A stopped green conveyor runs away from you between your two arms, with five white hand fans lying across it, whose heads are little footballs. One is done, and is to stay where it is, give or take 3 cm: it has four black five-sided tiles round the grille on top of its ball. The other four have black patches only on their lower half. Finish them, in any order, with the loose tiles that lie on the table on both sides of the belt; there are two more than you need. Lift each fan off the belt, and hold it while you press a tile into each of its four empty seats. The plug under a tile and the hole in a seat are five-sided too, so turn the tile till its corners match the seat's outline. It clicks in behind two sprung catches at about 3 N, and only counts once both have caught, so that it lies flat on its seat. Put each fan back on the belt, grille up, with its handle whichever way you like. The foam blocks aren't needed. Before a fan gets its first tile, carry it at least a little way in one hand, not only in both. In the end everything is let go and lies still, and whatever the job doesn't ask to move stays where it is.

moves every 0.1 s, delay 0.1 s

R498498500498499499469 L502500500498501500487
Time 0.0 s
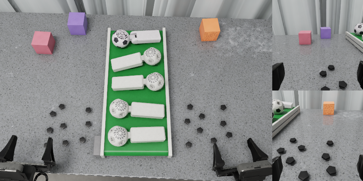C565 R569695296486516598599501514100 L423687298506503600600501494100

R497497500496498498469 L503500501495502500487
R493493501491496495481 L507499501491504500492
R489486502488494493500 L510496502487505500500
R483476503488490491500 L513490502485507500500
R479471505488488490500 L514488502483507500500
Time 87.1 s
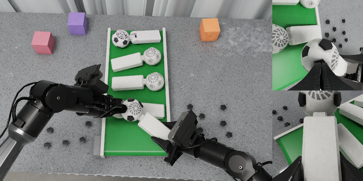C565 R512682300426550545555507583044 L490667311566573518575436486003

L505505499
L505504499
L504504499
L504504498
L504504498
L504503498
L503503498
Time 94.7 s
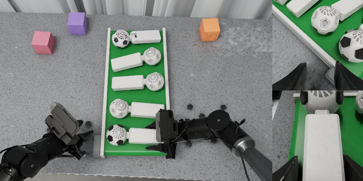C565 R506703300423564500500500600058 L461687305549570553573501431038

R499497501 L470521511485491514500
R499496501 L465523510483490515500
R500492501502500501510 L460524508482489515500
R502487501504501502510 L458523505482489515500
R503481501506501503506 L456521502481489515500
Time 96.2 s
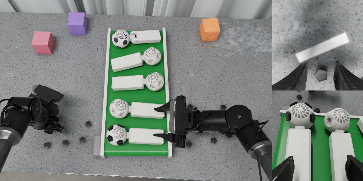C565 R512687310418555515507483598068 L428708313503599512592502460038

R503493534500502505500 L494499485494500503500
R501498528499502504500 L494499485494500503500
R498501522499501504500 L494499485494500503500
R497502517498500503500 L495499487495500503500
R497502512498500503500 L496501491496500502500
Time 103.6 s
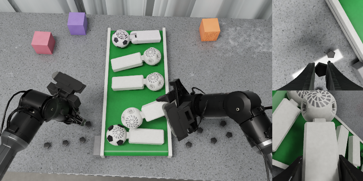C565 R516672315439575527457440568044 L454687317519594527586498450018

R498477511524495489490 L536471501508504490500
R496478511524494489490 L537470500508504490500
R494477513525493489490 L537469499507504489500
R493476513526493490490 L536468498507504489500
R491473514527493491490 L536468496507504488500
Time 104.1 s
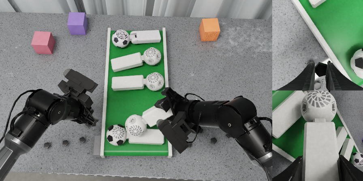C565 R515670311450580534436439547044 L465679315528591530583493445018

R490470515528492492490 L536469495506504488500
R490466518527493494490 L536468493506504488500
R489465519527494496490 L535467492506504488500
R490466520524496498490 L533469492506504488500
R491468520522497500490 L531470492505504488500
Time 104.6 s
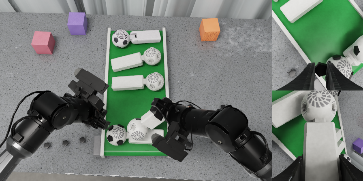C565 R513667308456580542422443526044 L476672311538587531579487440018

R492471521518499503490 L529471492505504488500
R494473521516500505490 L528471492505504489500
R494474521514501506490 L522476496505502490500
R494474521514501506490 L520480498504502491500
R494475522514501506490 L521484499503502492500
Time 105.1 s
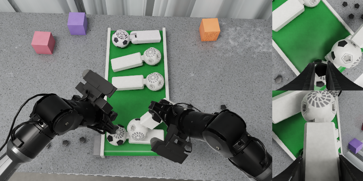C565 R512666308457579544420444523044 L483667307544585529575483436018

R494475522514501506490 L523485500503502492500
R494477520513501505490 L522486500502502493500
R494481515510501505490 L519487501503502493500
R495486511507501504490 L517488502503501494500
R496491507504500503490 L516490503503501494500
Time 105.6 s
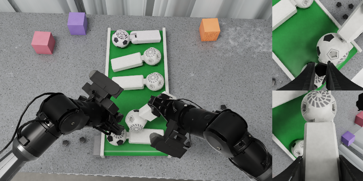C565 R511661313455573552422439517044 L487667306545585527574481435018

R497495504502500502490 L515490504503501494500
R499498502 L514491504503501495500
L515491504503501495500
L514490504503501494500
L512488504504500494500
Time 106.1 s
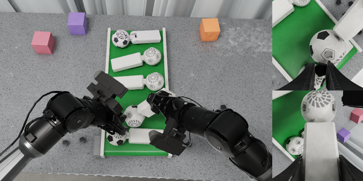C565 R511659314454571553423438516044 L488670307544586524574481435018

L511486503504500493500
L511485503504500493500
L511485503504500493500
L511485503504500493500
L509487503504500494500
L507491502503500495500
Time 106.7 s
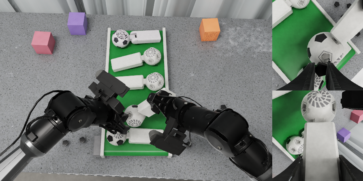C565 R511659314454571553423438516044 L490668307547585526573480435018

L504494501502500497500
L502496500
L500497500
L499498500
hold
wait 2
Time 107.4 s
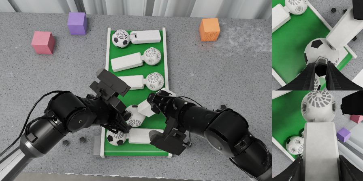C565 R511659314454571553423438516044 L491667308549583527572479434018

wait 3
L501501500
L502503499500501501500
L503504500
L503505500
L503506501499501502500
L503508501498501502500
L503508501498501503500
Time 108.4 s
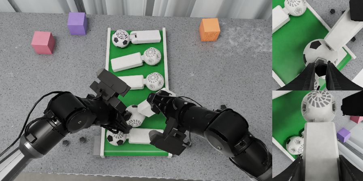C565 R511659314454571553423438516044 L492666308549583527572479434018

L503508501498501503500
L503507501
L502507500
L501507499
L501506499
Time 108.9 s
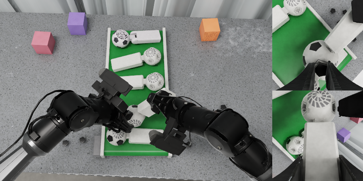C565 R511659314454571553423438516044 L493667308549583526572479434018

L501506500
L501507500
L501506500
L500504500
L500503500
L500502500
L500503500
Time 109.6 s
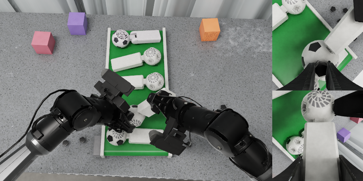C565 R511659314454571553423438516044 L494669308548584525572479434018

L500503500
L500503500499501501500
L501505501
L502506502499501502500
L503507502
L503506501498500501500
L503505501
R498499500 L503504501
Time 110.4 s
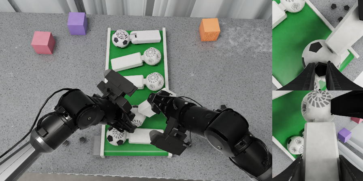C565 R511660314454571553423439516044 L494671309546585524572480433018

R498498499 L502503500
R498498500 L502503500
R499498500 L502502500
R499498500 L502502500
R499498500 L502502500
R499498500 L502502500
R499498500 L502502500
R499498500 L501502500
R499498500
R499498500
R499498500
R499498500
R499498500
R499498500
R499498500
R499498500
R499498500
R499498500 L499498499500500500514
R499498500 L497495498501500500500
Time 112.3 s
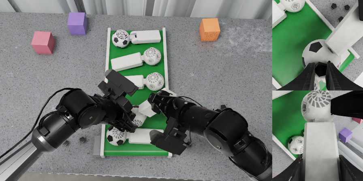C565 R511660314455572553423439516044 L494672309546586523572479433022

L496493498501500499506
L495491498
L493489497502499498500
L491485496503499498500
L492486496503499498500
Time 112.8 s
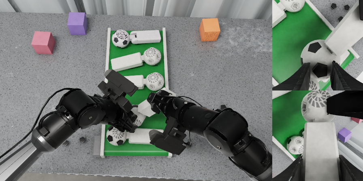C565 R511660314454571553423438516044 L494671308547585524572479433030

L493488498503499498500
R502502500 L494490498
R503504499 L495491499
R503503499 L495491499
R503503499 L495491499
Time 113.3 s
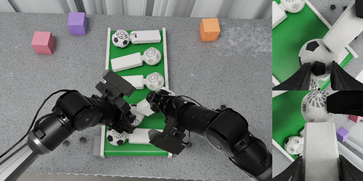C565 R510659314453570554424437516044 L494670308548584524572479433029

R503504499 L496492499
R502503499 L496495500
R502503499 L497497500
R502503499 L498499501
R502503499 L498500501
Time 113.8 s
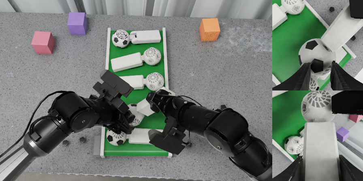C565 R510659314453570554424437516044 L493668307549583526572479433029

R501503499
R501502499
hold
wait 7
L499501500500500500477
L498502499500501501477
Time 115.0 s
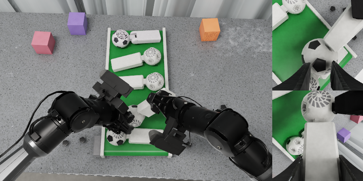C565 R511660314454571553423438516044 L493668307548584526572479433018

L500503499499501501489
L501504498
L503506499499501502500
L504508501
L504509501498501502500
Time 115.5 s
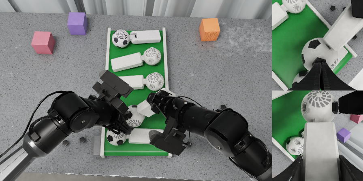C565 R511660314454571553423438516044 L492668307548584526572480433003

L505510501497501502500
L506511502497501502500
L506509501498501502500
L505507500
L504505500
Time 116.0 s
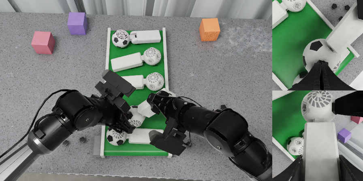C565 R511660314454571553423438516044 L493670308546585524572480434003

R499498501 L503505500
R499498501 L503505499
R499498501 L503505499
R499498501 L503505499
R499498501 L502504500
R498497501 L501503500
R498497501 L500503499
R498497501 L500503499
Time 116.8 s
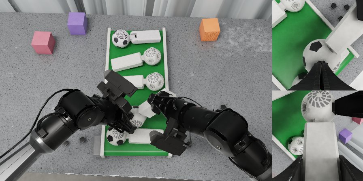C565 R511660314455572553422439516044 L494671308546586524572480433003

R498498501 L500502500
R498498501 L500502499
R498498501 L500502499
R499498501 L500502499
R499498501 L500502500
R499498501 L500502499
R499498501
R499498501
R499498501
R499498501
R498498500
R499498500 L496494498501500498500
R499498500 L493487497503500497500
R500498501 L487476495505499494500
L482465494507497492500
R501502498 L479470496508497494535
R504507496498500496490 L477476500508497496535
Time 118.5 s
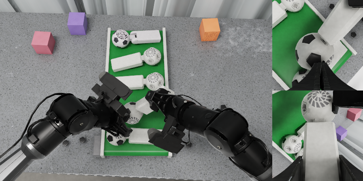C565 R510657315451568555426435515044 L491666305549583527571480432015

R505509496498499495490 L475497507505498502522
R505509497498499496490 L473512513504499507505
R505507498499500497490 L478511513504499507500
R503505499 L477514513503499508500
R502504499 L476517514502500509500
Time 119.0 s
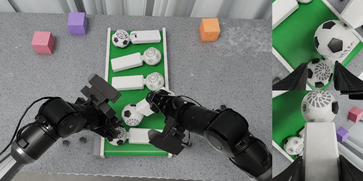C565 R510659314453570554424436516044 L483672307542586527572486432037

R502503500 L473524515502500511500
R501502500 L479516513502500509500
L479518513501500509500
L477520515500500510500
L473527516499501512500
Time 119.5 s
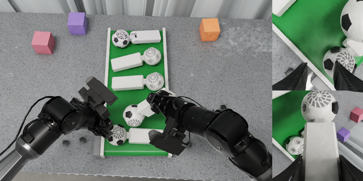C565 R511659314454571554424437516044 L474683309531592523571494430037

L478519514500500509500
L478519514499501510500
L476522515498501510500
L471527515497502512500
L476520512498501510500
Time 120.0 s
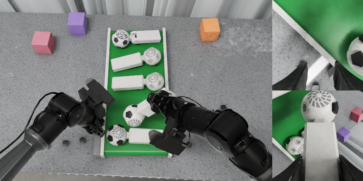C565 R511659314454571554424437516044 L466696312517597516569500428037

L479518510497501509500
L481517508497501508500
L480518507496500508500
L482513506497500507500
L486510505497499506500
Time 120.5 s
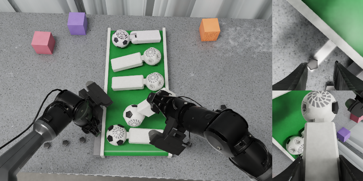C565 R511659314454571554424437516044 L460705314508599509567501426037

L489508504498499505500
L491507503498499504500
L491503503499499503500
L492498503
L492496503
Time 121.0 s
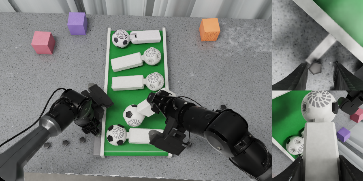C565 R511659314454571554424437516044 L460709314504600505566501425037

L492495503
L492494503
L492497502499498502500
L493501502498499502500
L495501500498499502500
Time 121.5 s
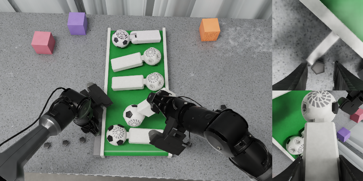C565 R511659314454571554424437516044 L459710315504600505567501426037

L497503500498500502500
L497504499497500503500
L497503499497500502500
L498500499
L498497500
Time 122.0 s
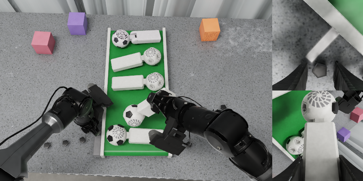C565 R511659314454571554424437516044 L458712315502600502567501426037

L498496500
L498496500
L498496500
L498497500
L499498499
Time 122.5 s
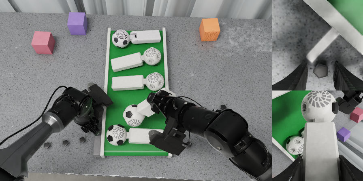C565 R511659314454571554424437516044 L458712315502600503567501426037

hold
hold
hold
hold
L500499500501499500476
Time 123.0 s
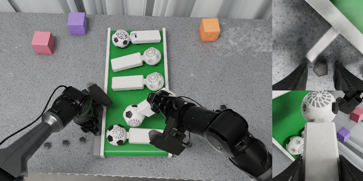C565 R511659314454571554424437516044 L458711315502600502567500426037

L500500500501499500476
L500500500501500500486
hold
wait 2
R500502499499500502490 L499500499500500500506
R500504499498501504490
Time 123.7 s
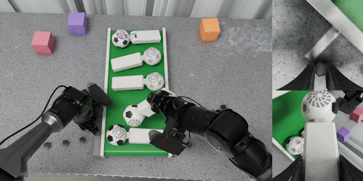C565 R511660314454571554424438516044 L458711315501600502567501426018

R500507498496503510490
R500508498494505514490
R501509498493507519490 L500493500502500499500
R501508499492509521490 L501485500504500498500
R500508499492510523490 L504478499506498493500
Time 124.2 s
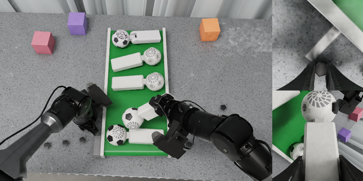C565 R512664312446566552436428526044 L458710315502600504567502426018

R499507499492510523490 L506473498506496490500
R499506500492511523490 L513474496503492485500
R499506500492512523490 L517478493499490481500
R500507501492513524490 L521478494498489478500
R501508501491514524490 L523476495498489477500
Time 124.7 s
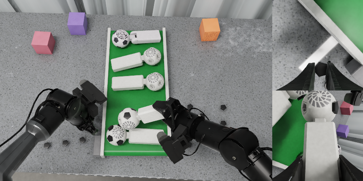C565 R513669310437556554462417540044 L461700313519598510574492433018

R502507502491513522490 L525473496498489476500
R503506503491513520490 L525471497498489476500
R503505504493511516490 L526467498499489475500
R503504504494509512490 L526464499499490474500
R501502503495505508490 L526460500499490473500
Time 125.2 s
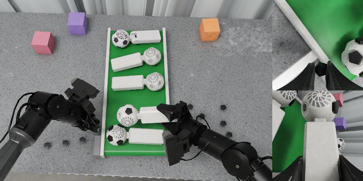C565 R515672311435546560486415551044 L468689310544589513577470444018

R499500502496503506490 L525457501500490472500
R498499501497502504490 L525454501501491472500
R499500502498502503490 L523453502501492473500
R499500502498501502490 L519464503501494479500
R498501501497501502490 L517467505501495481500
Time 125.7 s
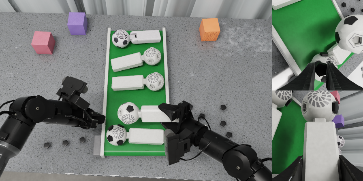C565 R515672311435545561490415552044 L474676309566573519571448452018

R498501501498500502490 L515468505501495482500
R498501501 L514470506501495483500
R499501501 L517475506500498485500
R500502501 L520481507499499487500
R500503501 L520484508498500489500
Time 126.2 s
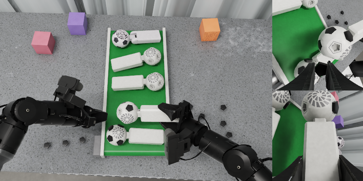C565 R515672311434544561493416553044 L477669308573565521566440455018

R499502501 L520489509498501491500
R499502500 L520493509498501492500
L520495508497501493500
L519495509497501493500
L518494509498501493500
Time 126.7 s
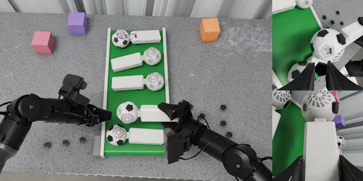C565 R514672311434545560492416553044 L480670308575564518564438455018

L515493509499500493500
L514491508499500493500
L513490508500499493500
L513490507500499493500
L512490506500499493500
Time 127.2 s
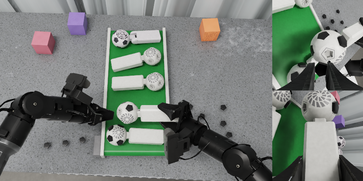C565 R514672311434545560492416553044 L481671309575565516564438455018

L512490507500499493500
L510491506500499493500
L507493504500499495500
L504496502
L502498501
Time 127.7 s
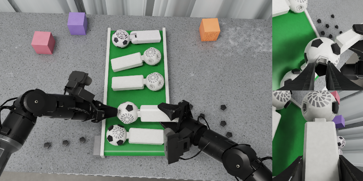C565 R514672311434545560492416553044 L484668311578560517561434456018

hold
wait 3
L501501499500501500500
L502503499500502501500
L503504499
L503504500499502501500
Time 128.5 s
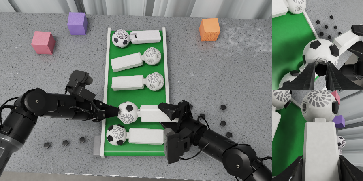C565 R514672311434545560492416553044 L485669311578560516560434455018

L502503500
L502502500
L502502499
hold
hold
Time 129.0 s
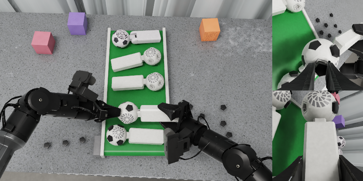C565 R514672311434545560492416553044 L486670311578560515560434455018

L500501501500501500500
hold
L500501500
L500501499
hold
L501501500
L501501500499501501500
hold
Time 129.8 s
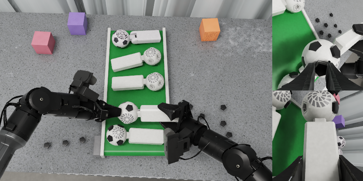C565 R514672311434545560492416553044 L486670311578560515559434454018

L501502499
L502503498
L503504498498501501500
L504504499
L505505499498502501500
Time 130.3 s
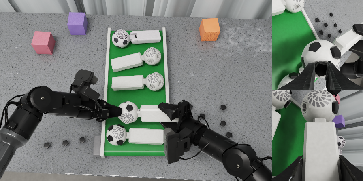C565 R515672311434545560492416553044 L487670311578561514559434454018

L505504499
L505504499
L504503498
L503502498
L503502498
